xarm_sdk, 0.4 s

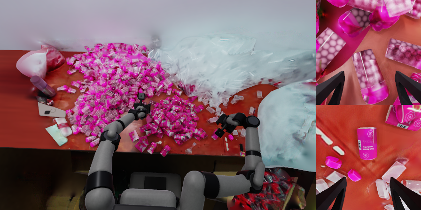R 430 -427 120, 0 0 -100, 65 76 0, 60. L 604 93 32, 63 -12 -77, -9 -99 8, 68. Camera 68 -37 1138, 44 2 -90, 4 -100 -1
right.set_servo_cartesian([430.4, -427.5, 119.9, -180.0, 0.2, 139.7])
right.set_gripper_position(563)
left.set_servo_cartesian([603.6, 92.5, 32.0, 174.1, -39.5, -1.4])
left.set_gripper_position(643)

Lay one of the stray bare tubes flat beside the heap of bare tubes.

right.set_servo_cartesian([430.3, -427.6, 119.9, -180.0, 0.2, 139.7])
right.set_gripper_position(569)
left.set_servo_cartesian([603.7, 89.7, 19.4, 173.6, -39.9, -1.5])
left.set_gripper_position(268)
